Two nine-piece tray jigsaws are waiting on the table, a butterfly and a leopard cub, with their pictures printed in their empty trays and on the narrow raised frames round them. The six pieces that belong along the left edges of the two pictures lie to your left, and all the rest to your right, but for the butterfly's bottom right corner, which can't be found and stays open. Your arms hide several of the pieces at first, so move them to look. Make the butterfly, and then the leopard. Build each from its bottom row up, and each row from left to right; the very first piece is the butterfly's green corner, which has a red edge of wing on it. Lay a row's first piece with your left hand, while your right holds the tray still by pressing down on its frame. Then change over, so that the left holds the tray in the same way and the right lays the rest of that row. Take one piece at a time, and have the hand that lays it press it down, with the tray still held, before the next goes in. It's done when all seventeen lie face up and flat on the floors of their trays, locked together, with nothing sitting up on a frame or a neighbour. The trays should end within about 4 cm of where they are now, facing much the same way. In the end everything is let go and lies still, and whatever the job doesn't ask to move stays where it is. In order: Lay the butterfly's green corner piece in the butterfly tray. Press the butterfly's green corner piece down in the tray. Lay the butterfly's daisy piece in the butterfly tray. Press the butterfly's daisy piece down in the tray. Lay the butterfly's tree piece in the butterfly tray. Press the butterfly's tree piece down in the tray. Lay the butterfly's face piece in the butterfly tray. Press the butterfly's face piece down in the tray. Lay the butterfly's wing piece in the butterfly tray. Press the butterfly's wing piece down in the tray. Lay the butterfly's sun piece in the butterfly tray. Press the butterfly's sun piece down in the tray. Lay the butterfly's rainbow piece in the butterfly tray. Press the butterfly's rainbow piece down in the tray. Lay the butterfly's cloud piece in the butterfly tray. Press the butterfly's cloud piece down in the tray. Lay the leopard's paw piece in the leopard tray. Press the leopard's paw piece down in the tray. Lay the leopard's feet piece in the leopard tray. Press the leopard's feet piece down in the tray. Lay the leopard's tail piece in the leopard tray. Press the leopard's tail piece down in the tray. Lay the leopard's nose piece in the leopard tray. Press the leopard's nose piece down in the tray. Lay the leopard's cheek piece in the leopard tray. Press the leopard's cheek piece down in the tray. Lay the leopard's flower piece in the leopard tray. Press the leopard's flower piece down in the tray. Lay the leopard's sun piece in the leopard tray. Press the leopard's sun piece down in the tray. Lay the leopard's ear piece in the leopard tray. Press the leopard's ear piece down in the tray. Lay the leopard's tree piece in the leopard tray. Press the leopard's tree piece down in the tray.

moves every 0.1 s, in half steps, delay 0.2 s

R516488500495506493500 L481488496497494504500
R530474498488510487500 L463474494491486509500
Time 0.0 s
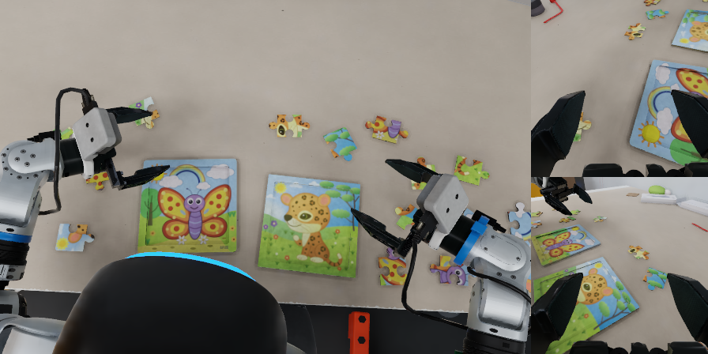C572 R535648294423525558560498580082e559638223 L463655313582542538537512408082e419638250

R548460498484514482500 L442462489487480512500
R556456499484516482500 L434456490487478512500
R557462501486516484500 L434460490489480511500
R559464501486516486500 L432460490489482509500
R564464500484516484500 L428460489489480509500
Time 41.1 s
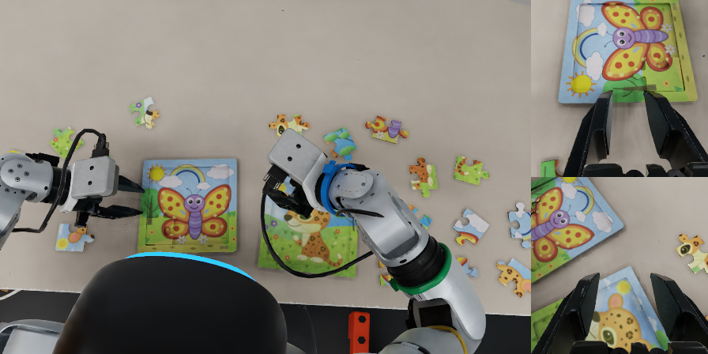C572 R505662302443573538556501583049e553637253 L456666293574567501502500400029e412627248

R558496527498546496500
R559498525498546496500
R562498527498546496500
R566500526496548497500 Le497490504
R561500523494546499500 Le497490504
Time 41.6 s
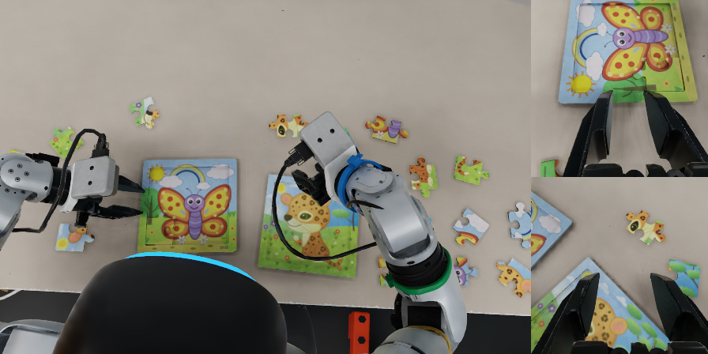C572 R517662308461575553580501559049e550640253 L456666293574567501502500400029e412627248

R551498522494544501500
R551498524494544503500
R549498524494544503500
R554496526494544503500
R552496526494544503500
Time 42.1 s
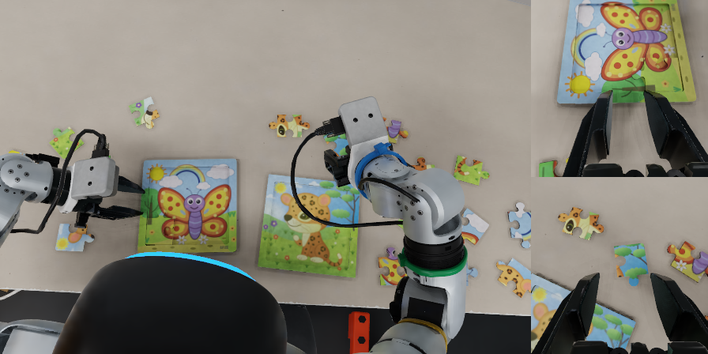C572 R531662314484578560596499527049e550639255 L456666292574567501501499400029e411626248

R551498524494542503500
R545500521496536502500e507486509
R538498517498530502500e518482502
R530500514498528500500
R514502514498524502500
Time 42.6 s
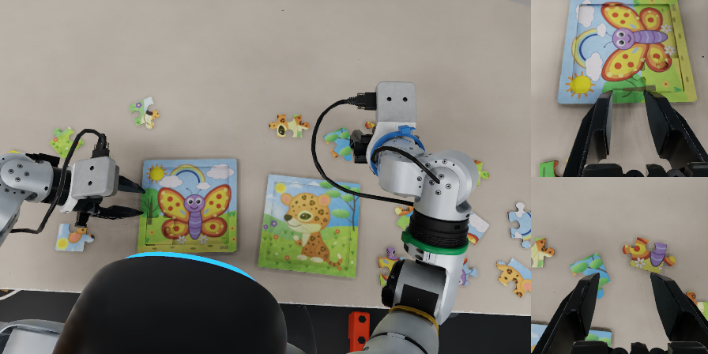C572 R543662319503581559600499496049e547638258 L456666293574567501501499400029e411626248

R513502510498524502500
R511500509498520502500e504492503
R509502509500516502500e508492501
R507506507500514500500
R501512508500512502500
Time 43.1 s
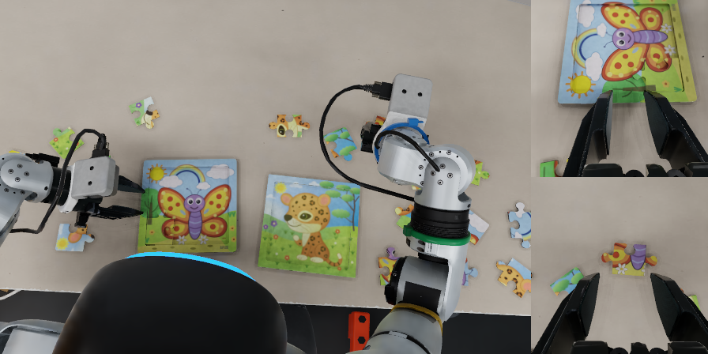C572 R548663321513582555598499478049e548637259 L456666293574567501501499400029e411626248

R503510506500510500500
R502504504500506500500
hold
hold
hold
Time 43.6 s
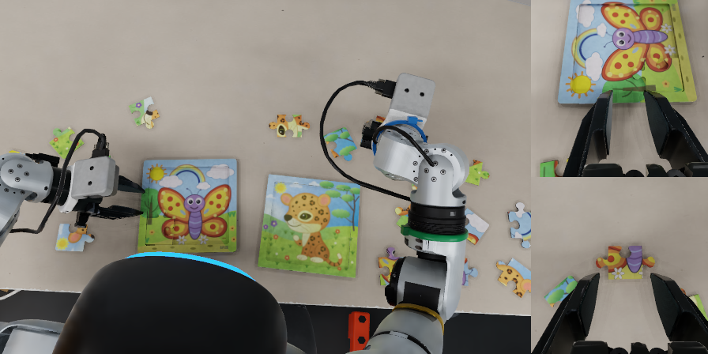C572 R548665322516583554596500471049e548637259 L456666293574567501501499400029e411626248

hold
hold
R499512504
R501526506502496500500 L500500500
R503524506 L500508498
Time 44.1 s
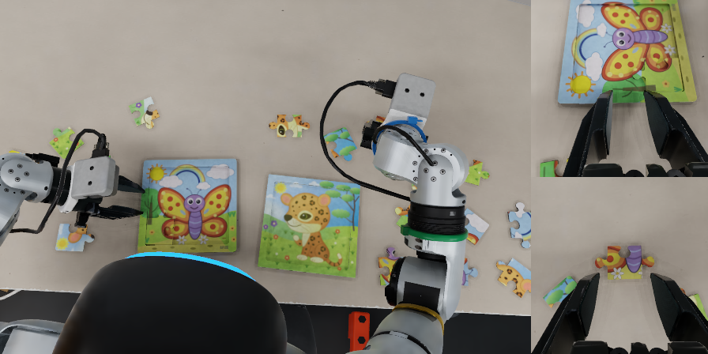C572 R548665322516583554596500471049e548637259 L456666293574567501501499400029e411626248

R504514501 L498516498
R504512501 L500520500
R504520501 L500520500
R504526498496498500500 L498516496498500502500
R505530491 L495516493497500504500
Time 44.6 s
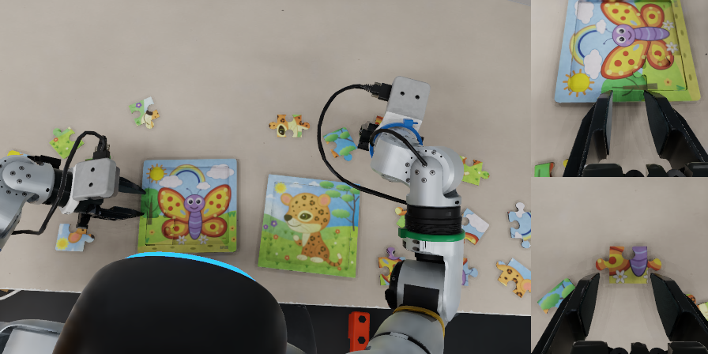C572 R548669323515582555596500473049e548637259 L456668293575566501502499400029e412627248

R505520491 L493516491495500505500
R503514494 L493518489495500505500
R503514490494500499486 L493518491493498505500
R503514490494500499486 L493516491493498505500
R501514490494500501491 L493516491493498505500
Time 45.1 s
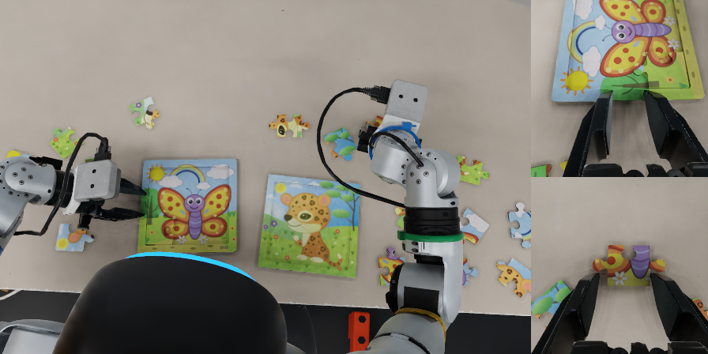C572 R548671323515582555596500473047e549637258 L455669293575567501501499400029e412628249

R499514490 L493516491495498505500
R499512490 L493516491495498505500
R499512492 L493516491495498505500
R499502494498500500506 L495516491495498505500
R500496498 L495514491495498505500
R500490498 L493516491495498505500
R500486500 L493516491495498505500
R500482502 L493516491495498505500
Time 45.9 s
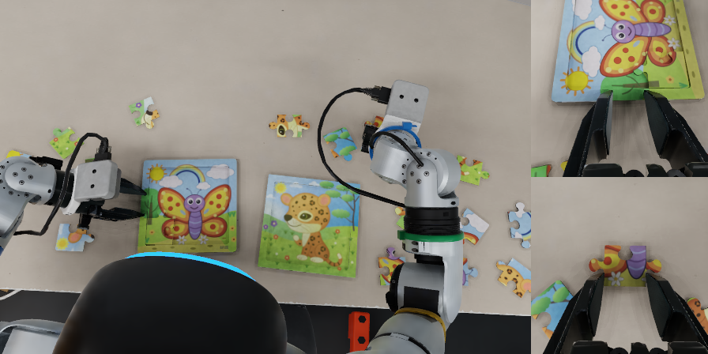C572 R549671323516582554596499473040e549637258 L455669293574567500501500400029e412628249

R500476504 L495516491493498505500
R499472508506502501500 L495514491493498505500
R499476508506500501500 L493516491493498505500
R499480508506500501500 L493516491494498503500
R501484508 L493516491495498505500
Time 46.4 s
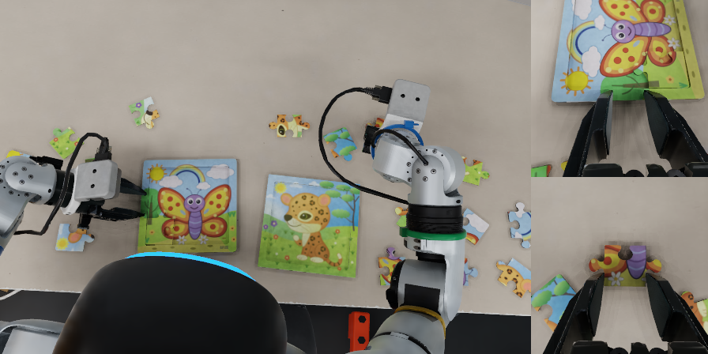C572 R549670322516584552596499473040e549637259 L455669293574567500501500400029e412628249

R501484510506502499500 L495514491494498503500
R501484510 L495514491495498505500
R501486508 L495514491495498505500
R501488506 L495514491495498505500
R500492504 L493516491493498505500
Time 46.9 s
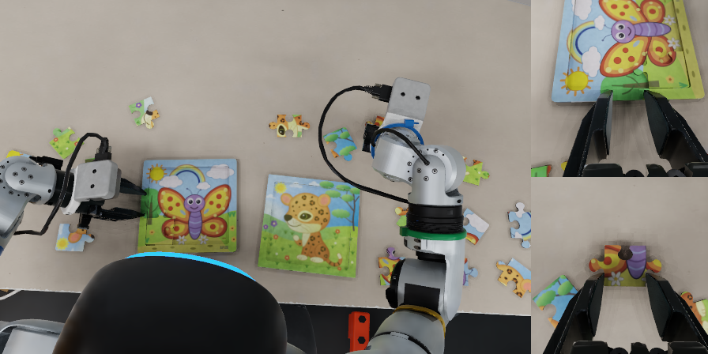C572 R548669322516583553596499473040e549637259 L455669293574567500501500400029e412628249

R500496502 L493516491493498505500
L493516491495498505500
L495514491494498503500
L495514491494498503500
L495514491495498505500
R497492472500506500500 L495514491494498503500
R491482445500514500500 L495514491494498503500
R486482449500510502500 L493514491495498505500
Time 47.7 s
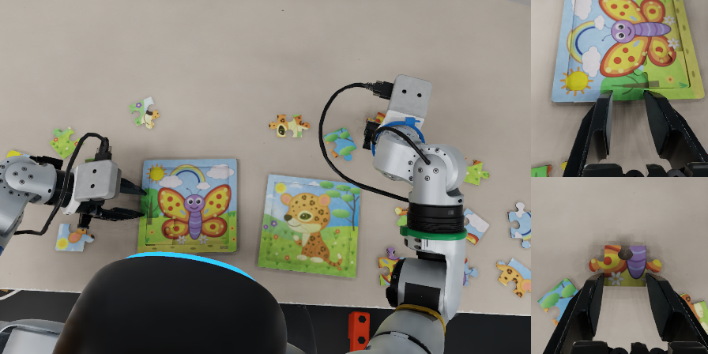C572 R549667322516582554596499472040e548637259 L455669293574567500501500400029e412628249

R485496447502512502500 L495514491495498505500
R488516437500516500500 L495514491495498505500
R483526430500518502500 L493516491493498505500
R487518447502516502500e499526446 L493516491493498505500
R489520459502514500500 L493516491493498505500
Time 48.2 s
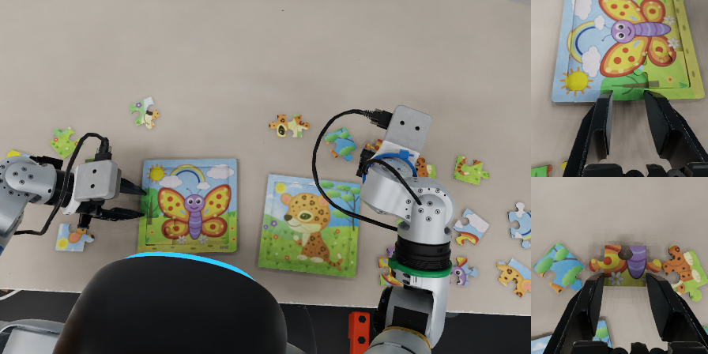C572 R547668309522583552592499461040e546645251 L455669293574567500501500400029e412628249

R489518477500508500500 L495514491494498503500
R495514489 L495514491494498503500
R498510496 L495514491494498503500
R495510495 L495514491494498503500
R495510495498500500514e507498493 L495514491494498503500
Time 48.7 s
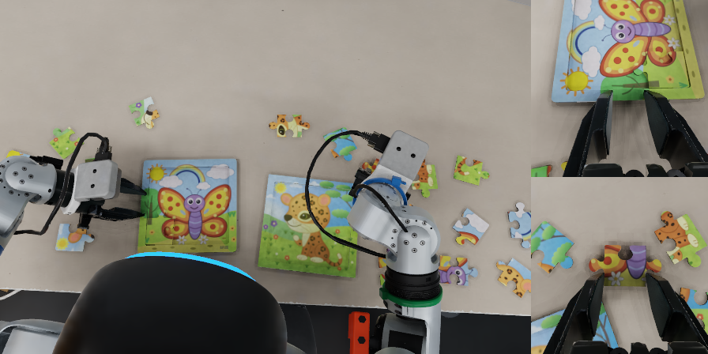C572 R545670304526582551589501454040e545648244 L455669293574567500500500400029e412628249

R497510494498500500510e507498493 L495514491494498503500
R497510494498498500506 L495514491494498503500
R496506497 L495514491494498503500
R500504498 L495514491495498505500
L495514491493498505500
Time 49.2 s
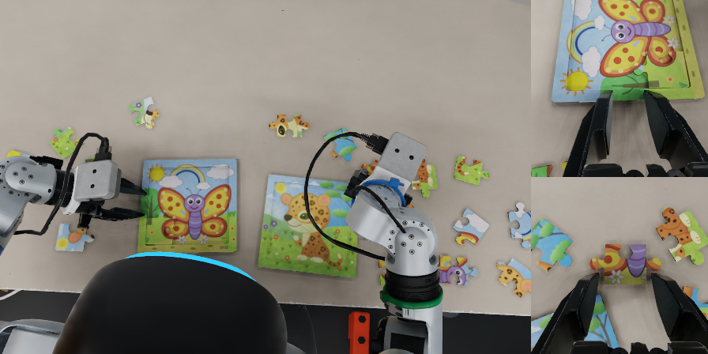C572 R545671303526582551589501454050e546648243 L455669293574567500500500400029e412628249

R502490498 L495514491493498505500
R502478498 L493516491493496505500
R498472500500490500500 L493516491495496505500
R496474500498478502500 L493514491495498505500
R490486503499464504500e526478497 L495514491494498503500
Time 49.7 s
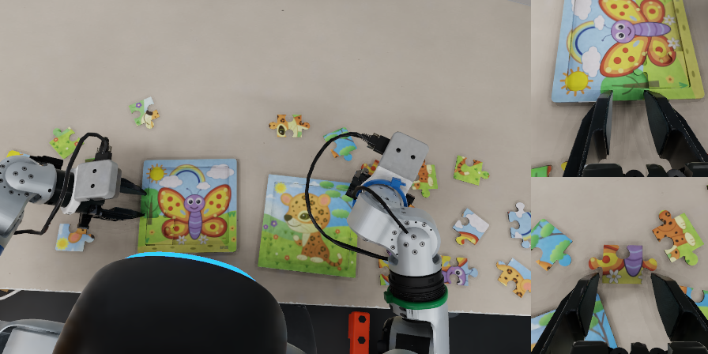C572 R546669303527582551589499455050e548647243 L455669293574567500500500400029e412628249

R500490504500458502500e535470492 L493516491493498505500
R508494503500456500500 L495514491495498505500
R502498502499456504500 L495514491494498503500
R504498501499456504500 L495514491494498503500
R510498503500456502500 L493514491494498503500
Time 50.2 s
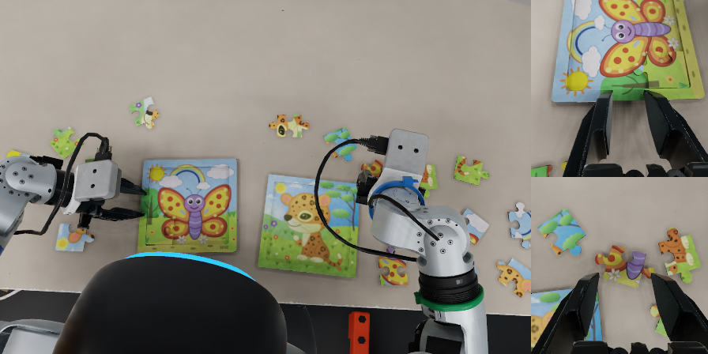C572 R545667303511582556598499481050e556640242 L455669293574567500501500400029e412628249

R512496503500456500500e529462492 L495514491494498503500
R516496502500458498500e537450487 L495514491494498503500
R517496504501458496500 L495514491493498505500
R503498506502456502500 L495514491493498505500
R507496507504456500500 L495514491492498503500
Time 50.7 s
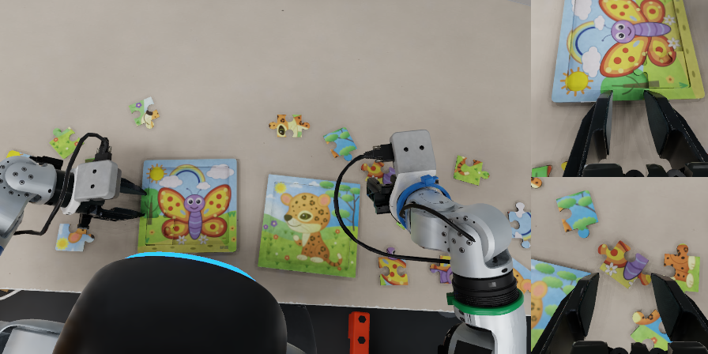C572 R546667302491583555599501516050e562633241 L455669293574567500500500400029e412628249

R507494507504456500500 L493516491494498503500
R509496509504456500500 L495514491494498503500
R509496509502456500500 L495514491495498505500
R511496509502458500500 L495514491495498505500
R515496506502458500500 L493516491493496505500
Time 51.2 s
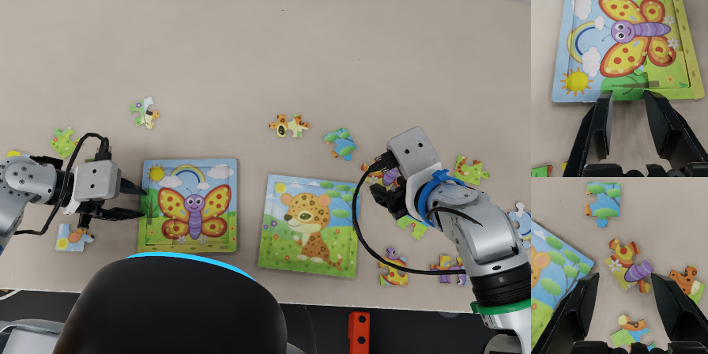C572 R546667302471583548587501549050e566623239 L455669293574567500500500400029e412628249

R517496504504458500500 L493516491493496505500
R517496506504456498500 L493514491493496505500
R517494506504456498500 L493516491493498505500
R517494506504456498500 L493514491495498505500
R514500502502466498500 L493516491495498505500
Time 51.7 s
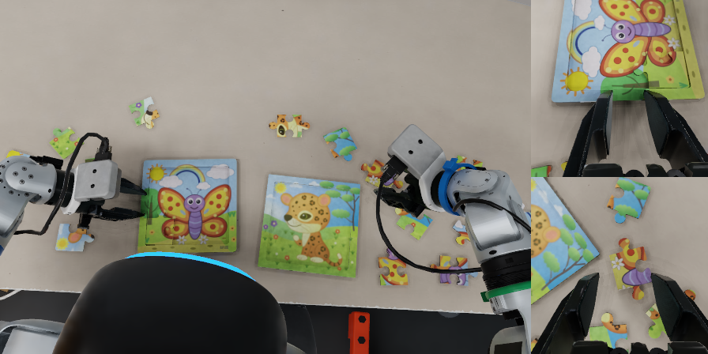C572 R546667303455582536565502576050e567620242 L455669293574567500500500400029e412628249

R513504504502474498500 L495514491494498503500
R511502505502486500500 L493516491495498505500
R511496507 L495514491494498503500
R511492507 L495514489494498503500
R507490507 L495514489494498503500
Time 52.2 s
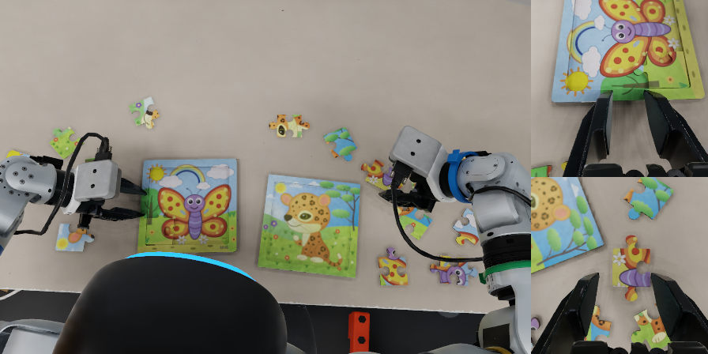C572 R547669302449582525546503589050e565621246 L456669293574567500500500400029e412628249

R507490507 L495514491493498505500
R507490509 L495514491493498505500
R507490507 L493516491493498505500
R505492505 L493516491494498503500
R502496504 L493516491495498505500
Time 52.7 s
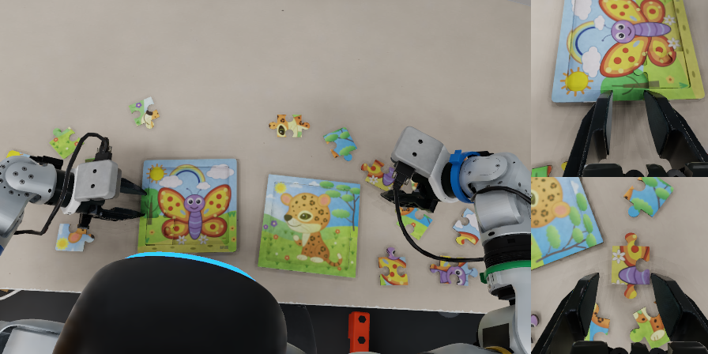C572 R548669302449582525546502589050e565621246 L456669293574567500500500400029e412628249

L495514491494498503500
L495514489493498505500
L495514491493498505500
L495514491493498505500
R498502502 L493516491493496505500
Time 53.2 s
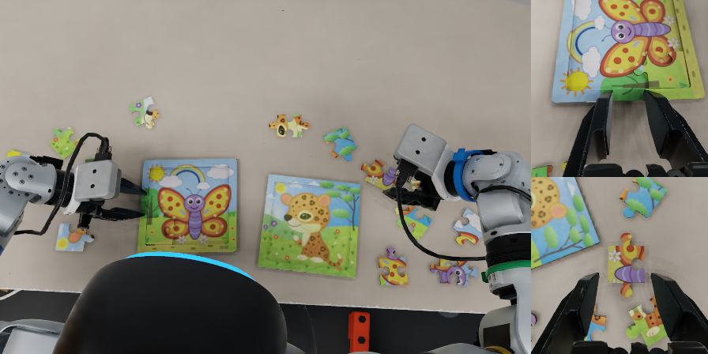C572 R548668303449582526547501588050e565621247 L456669293574567500500500400029e412628249

R499506504 L493516491495496505500
R498514502 L493516491495498505500
R500522502500502500500 L493514491494498503500
R500528496498502498500 L493514491495498505500
R501532492 L495514489494498503500
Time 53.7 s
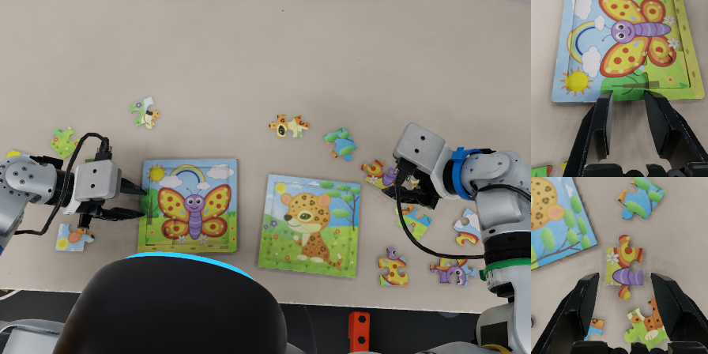C572 R548669304448581527547501588050e565621247 L456669293574567500501500400029e412628249

R501522490 L495514489492498503500
R501514494 L493514491493498505500
R501512494496500499485 L495514491493498505500
R501512492494500499485 L495514491495498505500
R501512492494502499490 L493516491495498505500
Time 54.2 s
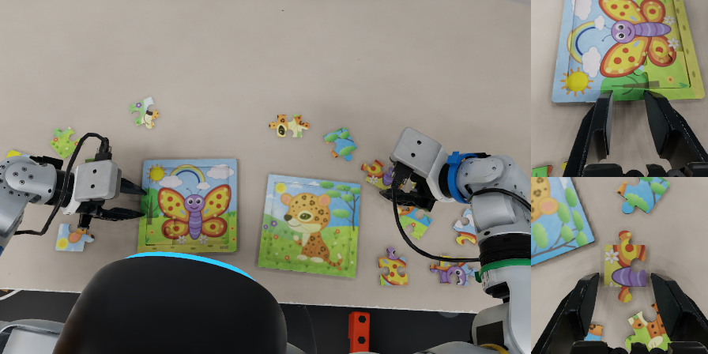C572 R548671304449582527547500588047e564623247 L456669293574567500500500400029e412628249

R501512492 L493516491495498505500
R501510492 L493516491493498505500
R499510492 L493514491492498503500
R500500496498500500506 L495514489492498503500
R500490498 L495514491494498503500
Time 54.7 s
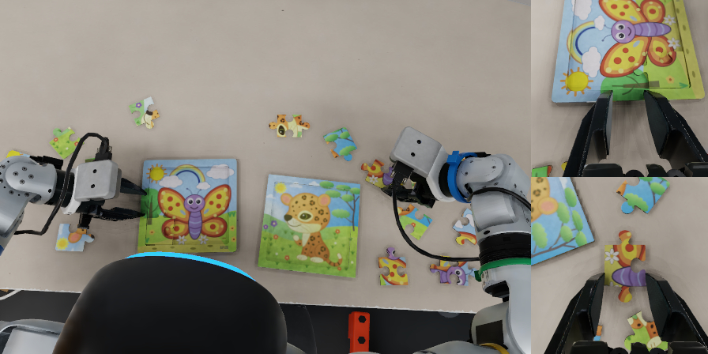C572 R548671304449582527547500588039e564622247 L456669293574567500500500400029e412628249

R500480498 L495514491494498503500
R500470500 L495514491494498503500
R494472503 L495514491494498503500
R495482505 L495514491494498503500
R497488504 L495514489492498503500
